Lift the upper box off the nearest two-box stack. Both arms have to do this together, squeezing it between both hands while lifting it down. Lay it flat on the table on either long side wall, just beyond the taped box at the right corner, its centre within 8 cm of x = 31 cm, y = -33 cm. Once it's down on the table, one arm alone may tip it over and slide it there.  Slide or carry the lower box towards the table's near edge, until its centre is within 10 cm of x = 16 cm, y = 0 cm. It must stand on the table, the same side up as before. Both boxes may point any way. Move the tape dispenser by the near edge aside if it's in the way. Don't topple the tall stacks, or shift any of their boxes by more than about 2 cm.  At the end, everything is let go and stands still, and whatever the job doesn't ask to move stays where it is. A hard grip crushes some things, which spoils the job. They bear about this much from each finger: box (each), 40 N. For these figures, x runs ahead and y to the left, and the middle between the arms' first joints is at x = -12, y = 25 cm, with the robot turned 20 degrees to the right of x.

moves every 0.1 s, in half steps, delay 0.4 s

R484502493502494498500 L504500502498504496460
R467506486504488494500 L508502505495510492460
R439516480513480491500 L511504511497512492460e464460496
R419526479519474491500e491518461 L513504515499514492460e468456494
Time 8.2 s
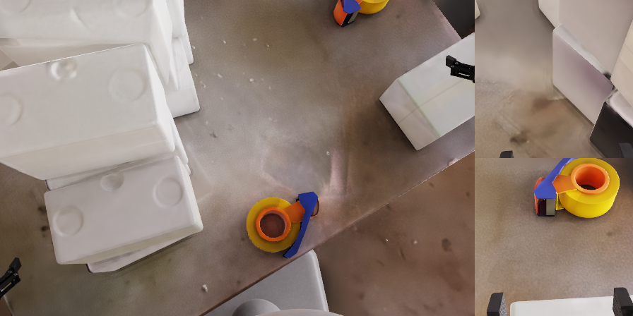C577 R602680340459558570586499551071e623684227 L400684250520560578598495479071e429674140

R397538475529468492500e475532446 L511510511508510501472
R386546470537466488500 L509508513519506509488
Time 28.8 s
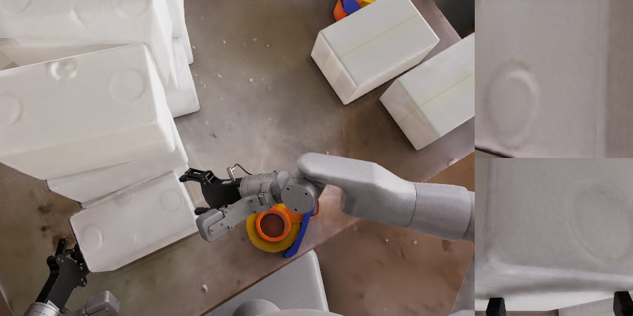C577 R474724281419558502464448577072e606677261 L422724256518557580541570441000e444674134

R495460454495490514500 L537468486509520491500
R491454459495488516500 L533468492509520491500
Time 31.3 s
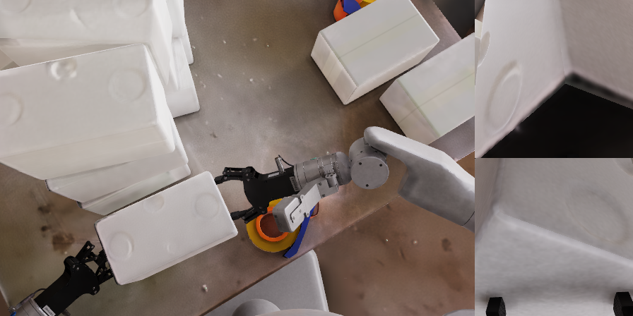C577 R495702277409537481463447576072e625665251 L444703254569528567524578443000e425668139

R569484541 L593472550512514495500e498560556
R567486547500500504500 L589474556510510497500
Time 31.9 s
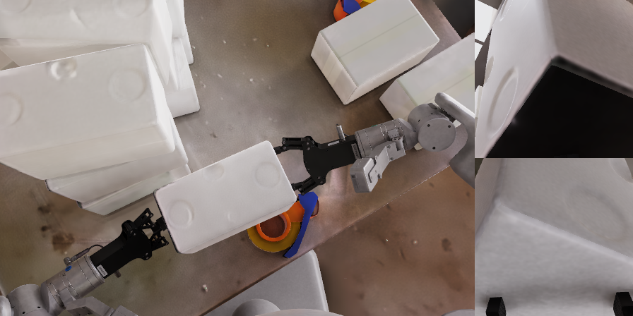C577 R519697289408532478463448577072e631658245 L468698266580518558520582447000e422681151

R556506564506508496500 L579500573500498502500
R552528562509512489500 L577522573496490506500
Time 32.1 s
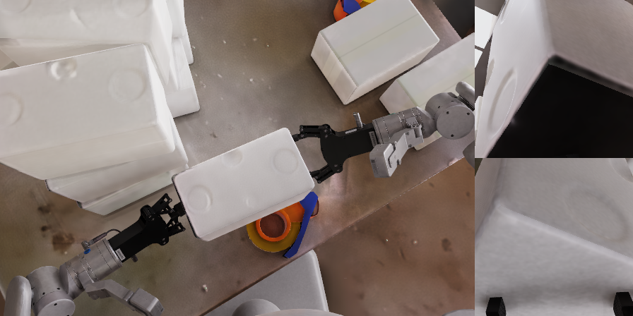C577 R529697296408532479464448578072e632657244 L478698274581518556518583447000e421688159

R548546559511518483500 L573540573491482507500
R524560532511518483500 L555554544488478505500
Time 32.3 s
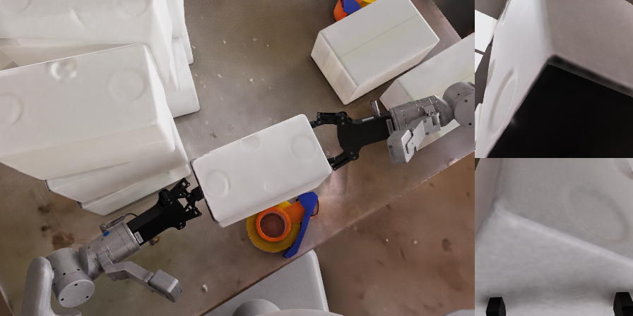C577 R536698302408534482466448578072e632656245 L485698282581518556518583448000e423693167

R502568506509516483500 L539558517488476505500
R489562487505510484500 L524562500488478505500
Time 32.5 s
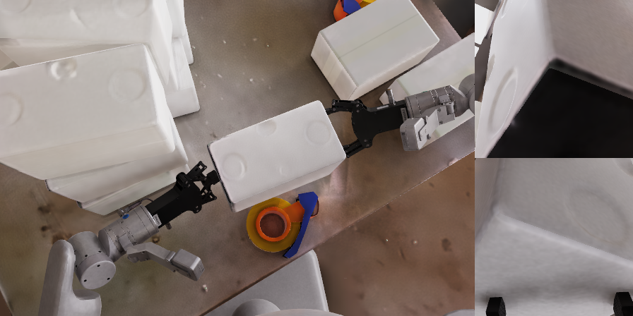C577 R544701310408538487467448579072e631657245 L492701290578521558517583447000e427699174

R485552483505508488500 L522550493492482501500
R481536481503504492500 L519536491494488500500e536504476
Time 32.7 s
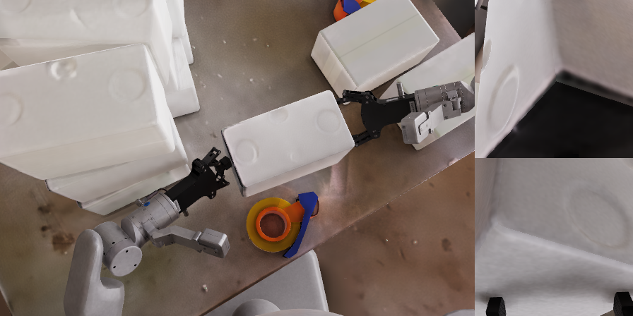C577 R550707316411546496469447579072e632656245 L497708297572527564518581445000e433703178

R481526479500500496500 L519528489494492498500
R495510492502502500500 L504512494496496498500
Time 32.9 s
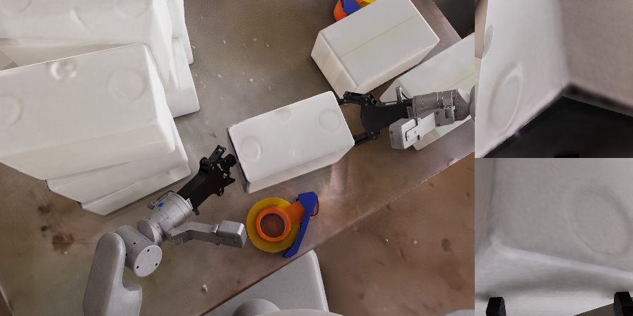C577 R551714318414551503471447579072e632656244 L498714299565532569520580443000e437704178

R510506499498504500500 L494510494496500500500
R522498505 L481504487
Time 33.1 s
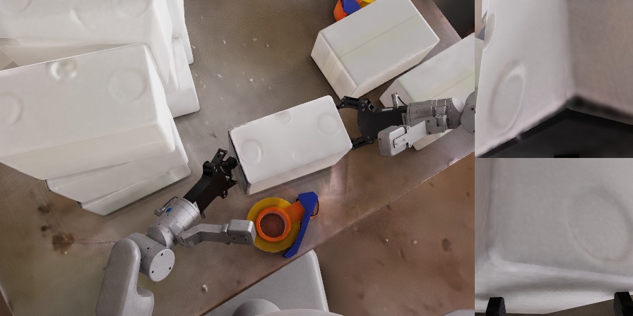C577 R552721318419557509471447580072e633655242 L498721299557537573523578442000e441704174

R533490514 L467496484
R534462534 L461482477500498502540
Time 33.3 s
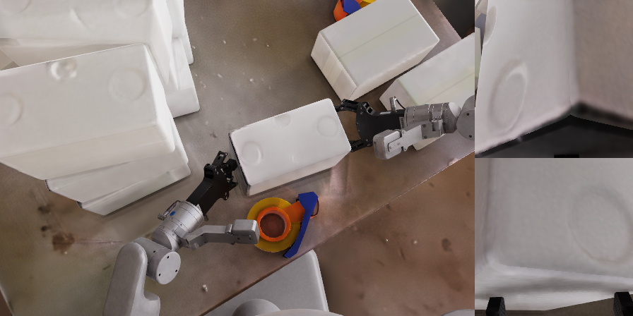C577 R552723317420559511472447580072e634655241 L498723299555537575526578443000e443705173

R529438550 L466470472500498502540
R515428553 L476466472500500500540
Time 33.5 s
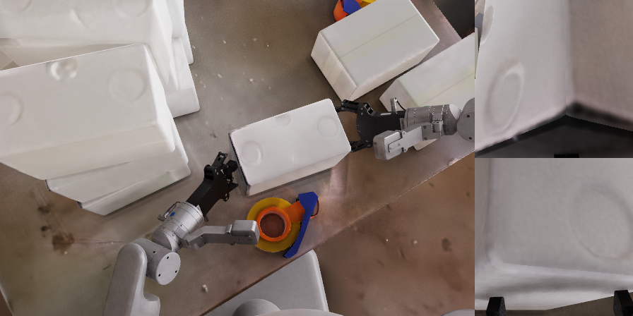C577 R553723317419558511473447581072e634655241 L498723298555538574526577442000e443704172

R505432548e489508517 L483468477500500500540
R500446536e491508513 L489476485500500500530
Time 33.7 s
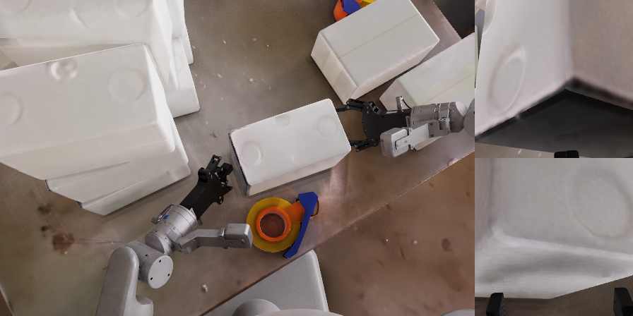C577 R556722318420559510472449581072e634655241 L494722296555538574526577441004e441703170

R496460526 L493484489500500500518
R499480512 L496492496498498502506
